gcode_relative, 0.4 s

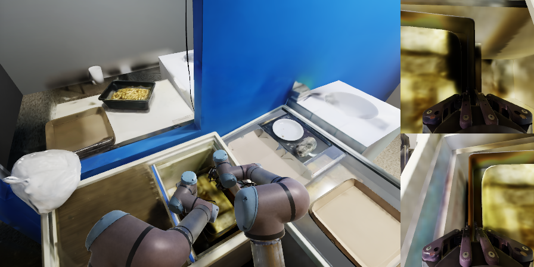R 695 -271 177, -9 -19 -98, -26 95 -16, 13. L 620 -25 155, -7 1 -100, -26 97 3, 14. Camera 105 52 1262, 71 -18 -68, -25 -97 0

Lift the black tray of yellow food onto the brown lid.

T1 G91 G1 X0.5 Y-1.0 Z18.8 A0.0 B0.0 C0.0 S0.2
T2 G91 G1 X0.5 Y-0.8 Z18.8 A0.0 B0.0 C0.0 S0.0
